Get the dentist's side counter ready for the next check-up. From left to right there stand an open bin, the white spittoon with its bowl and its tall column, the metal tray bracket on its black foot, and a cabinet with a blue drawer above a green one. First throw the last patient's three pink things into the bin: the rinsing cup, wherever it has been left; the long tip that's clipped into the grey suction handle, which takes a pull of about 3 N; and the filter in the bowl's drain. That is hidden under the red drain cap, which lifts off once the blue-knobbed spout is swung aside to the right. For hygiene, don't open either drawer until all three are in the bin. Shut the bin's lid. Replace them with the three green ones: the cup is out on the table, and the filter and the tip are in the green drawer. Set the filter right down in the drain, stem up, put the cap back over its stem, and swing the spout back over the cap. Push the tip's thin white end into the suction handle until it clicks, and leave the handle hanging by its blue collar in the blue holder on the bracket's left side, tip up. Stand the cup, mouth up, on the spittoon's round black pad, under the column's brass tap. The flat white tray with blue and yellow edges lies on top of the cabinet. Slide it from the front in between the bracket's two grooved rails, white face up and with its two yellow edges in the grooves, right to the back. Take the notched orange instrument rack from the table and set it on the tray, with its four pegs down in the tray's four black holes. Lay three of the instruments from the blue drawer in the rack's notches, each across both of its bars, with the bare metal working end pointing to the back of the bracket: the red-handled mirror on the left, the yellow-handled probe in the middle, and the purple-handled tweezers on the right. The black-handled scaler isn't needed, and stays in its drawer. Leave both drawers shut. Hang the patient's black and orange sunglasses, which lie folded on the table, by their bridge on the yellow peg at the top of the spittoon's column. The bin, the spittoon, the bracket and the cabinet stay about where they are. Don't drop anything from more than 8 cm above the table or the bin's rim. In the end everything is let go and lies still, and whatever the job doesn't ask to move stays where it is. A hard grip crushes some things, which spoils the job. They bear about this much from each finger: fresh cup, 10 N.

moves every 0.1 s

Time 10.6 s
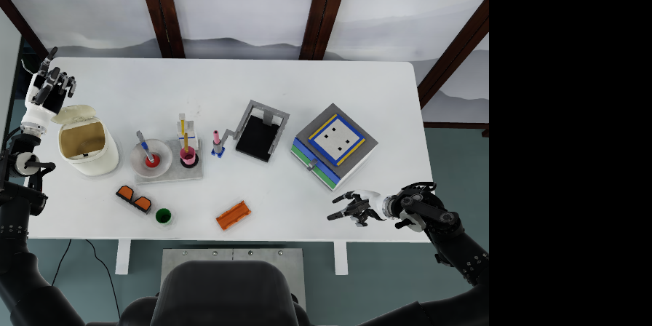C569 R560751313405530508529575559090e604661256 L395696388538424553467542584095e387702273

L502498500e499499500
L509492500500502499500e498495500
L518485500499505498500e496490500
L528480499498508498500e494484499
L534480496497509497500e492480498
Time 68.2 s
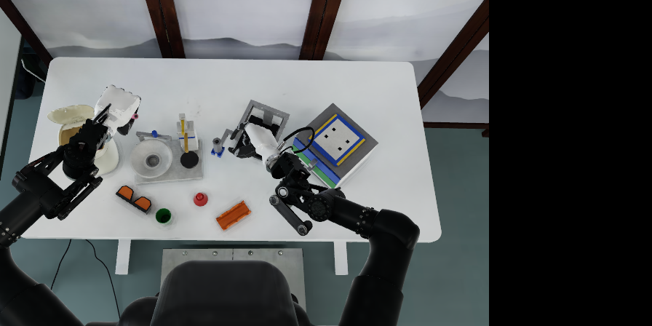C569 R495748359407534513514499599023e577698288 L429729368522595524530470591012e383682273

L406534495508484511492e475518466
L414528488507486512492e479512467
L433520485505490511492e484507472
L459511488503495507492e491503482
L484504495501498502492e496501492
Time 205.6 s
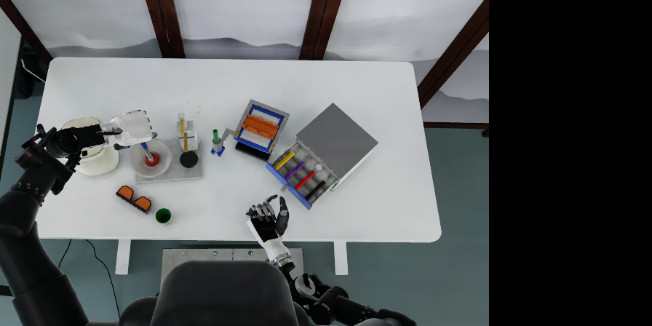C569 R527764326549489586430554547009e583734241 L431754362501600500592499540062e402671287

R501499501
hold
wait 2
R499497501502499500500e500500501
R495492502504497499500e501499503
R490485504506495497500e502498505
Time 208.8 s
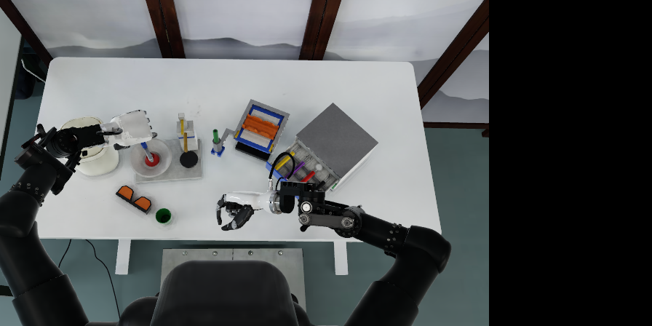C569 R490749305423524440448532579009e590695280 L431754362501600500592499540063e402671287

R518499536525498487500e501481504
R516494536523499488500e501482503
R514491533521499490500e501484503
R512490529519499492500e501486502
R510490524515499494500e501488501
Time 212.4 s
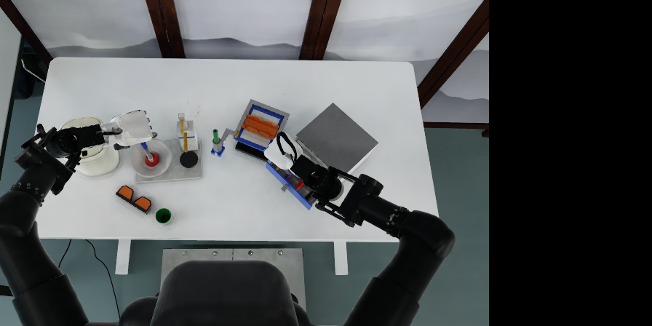C569 R529764349488598488432501573021e587685284 L431754362501600500592499540063e402671287

R499508499
R499509500
R500508499
R500505499
R500503499
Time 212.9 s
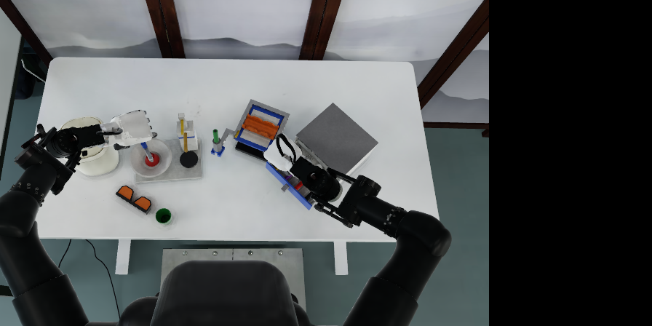C569 R529767349488598487432501573021e586687284 L431754362501600500592499540063e402671287

R500502499500501500477
R500501499500501500477
R499502498500500501493
R499502499500500501493
R500502499500500500493
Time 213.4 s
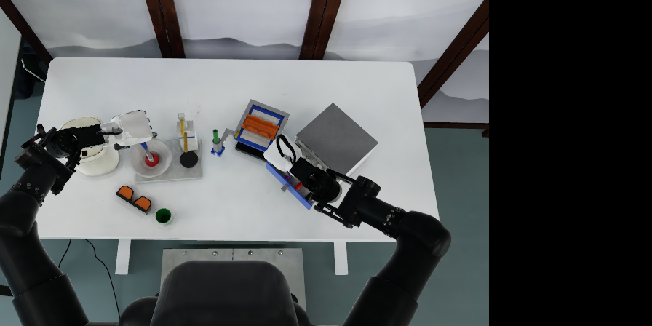C569 R528767350487599488432500573011e586687284 L431754362501600500592499540063e402671287

R500501499
hold
R500495499
R500489499
R500485501
R500482504
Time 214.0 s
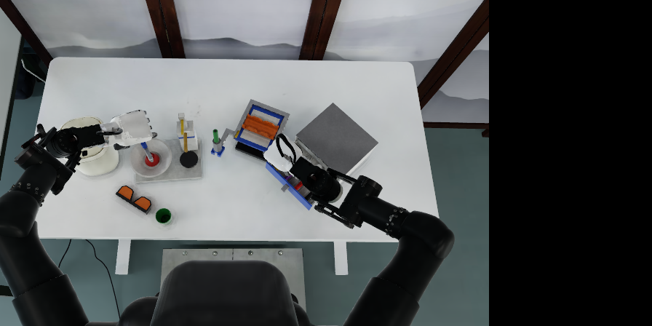C569 R528764348488598487432501573011e587685284 L431754362501600500592499540063e402671287

R500481504
R500482504
R500488504
R500494503
R500496503
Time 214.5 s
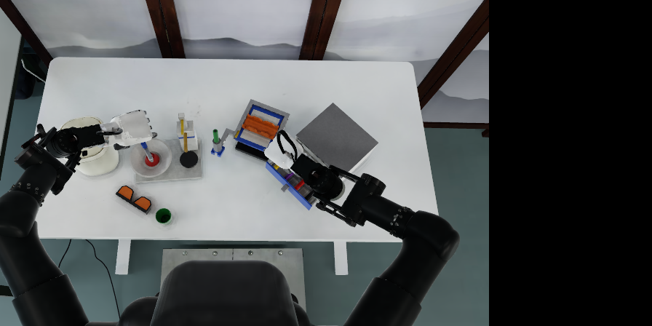C569 R529760349488598487432501573011e588683283 L431754362501600500592499540063e402671287

R500496503
R500496503
R500496503
R500497502
R500498502
R499498501
hold
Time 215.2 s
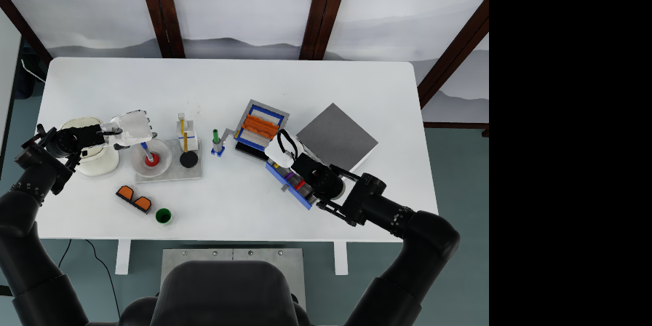C569 R529759349488599488432500573011e588683283 L431754362501600500592499540063e402671287

hold
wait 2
R498500502500500501493e499500501
R494499507500498502493e496501503
R489498514500495504493e491502507
R484495521500493506493e487502509
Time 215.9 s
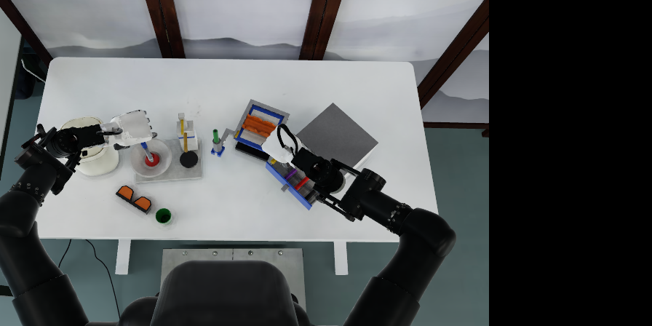C569 R525758353483598487429497570011e585683285 L431754362501600500592499540063e402671287

R482492525501492506493e483502511
R481489526503490506493e481502512
R480487525504488505493e479502512
R482485524504487504493e478502512
R484485521505487502493e478502511
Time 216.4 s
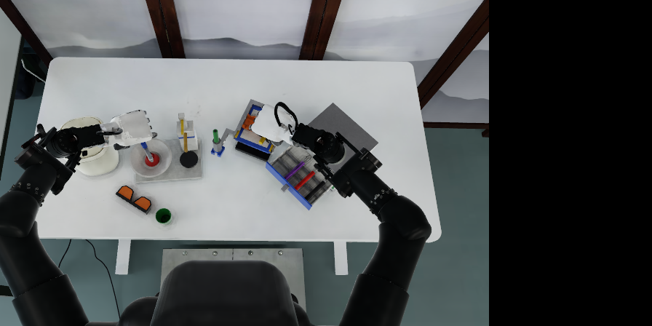C569 R517751365476596488417486554011e576684290 L431754362501600500592499540063e402671287

R488486517505488501493e480501509
R490488512504489500493e482501507
R493490509504492500493e486501505
R495494505502495500493e492500503
R498499501e496500501
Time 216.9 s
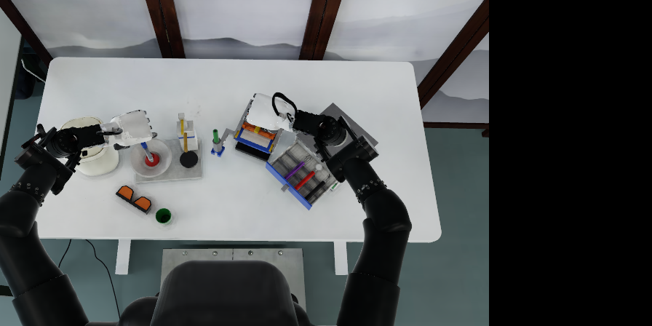C569 R513746370477597490410483540011e570685293 L431754362501600500592499540063e402671287

hold
hold
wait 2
R499506500
R499512500
R501516499500500499493
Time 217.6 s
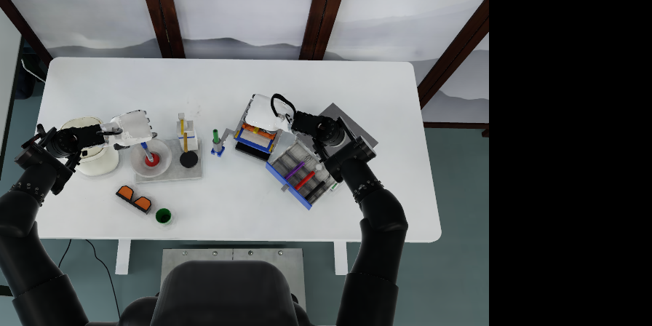C569 R513749370477597491410482540011e568686293 L431754362501600500592499540063e402671287

R501517498
R501517499
R501517499
R501512498
R500510499
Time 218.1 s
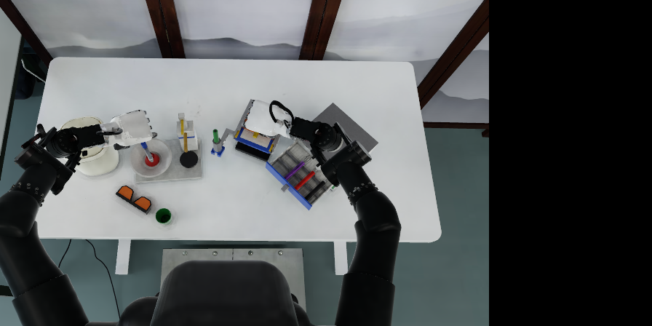C569 R513755370477597491410483540011e567690294 L431754362501600500592499540063e402671287

R500510500
R499510499
R499509499
R500508499
R500508499
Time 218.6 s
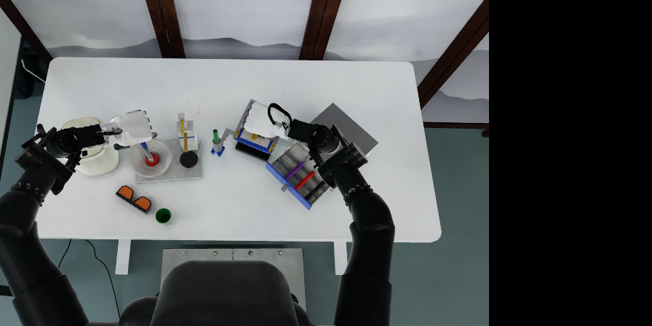C569 R512758370477597491410483540011e565692294 L431754362501600500592499540063e402671287

R501508500
R501507499
R500505499
R500503499500501500519
R501503499500501500519
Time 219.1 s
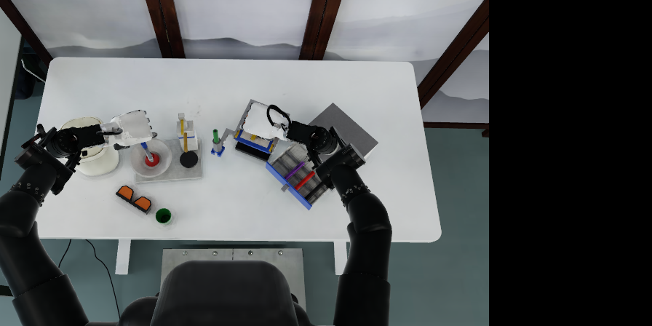C569 R511759371477597492410482540015e564693294 L431754362501600500592499540063e402671287

R503503499500500499512
R503502500500500499505
R502501500
hold
hold
R502495499
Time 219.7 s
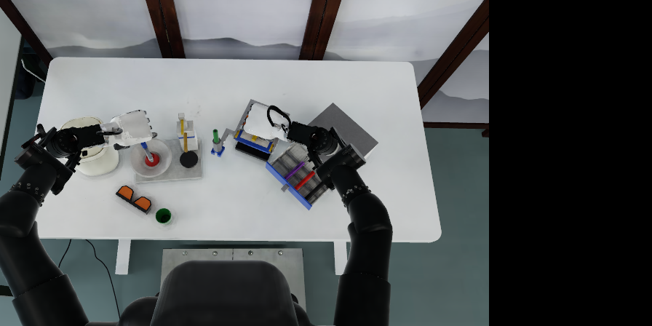C569 R512760370478597491410483540021e564693294 L431754362501600500592499540063e402671287

R503489499
R503490501
R502488502
R501486500
R501488501
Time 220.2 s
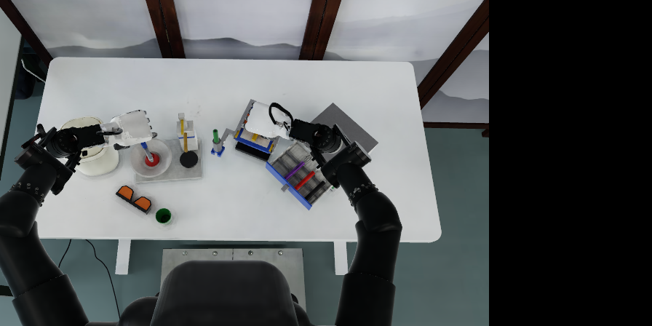C569 R513755370478597491410483540021e567690293 L431754362501600500592499540063e402671287

R501494502e500492501
R500497501e498495501
R497495502
R497497501
R498498501
